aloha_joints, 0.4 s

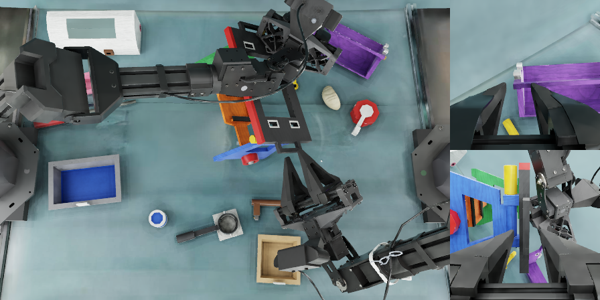R joints 35 32 36 -84 102 104, -2 -119 133, 88 44 16, 16 -61 78, 26. L joints 12 49 -30 70 41 -87, 280 -164 109, 76 -47 -45, -54 -84 -3, 25. Camera -155 2 783, 26 0 -97, 1 -100 0
[0.215, 0.859, -0.529, 1.224, 0.722, -1.524, 0.38, 0.614, 0.556, 0.632, -1.472, 1.781, 1.815, 0.40]

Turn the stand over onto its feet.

[0.216, 0.860, -0.516, 1.237, 0.717, -1.547, 0.40, 0.576, 0.545, 0.651, -1.508, 1.766, 1.821, 0.38]
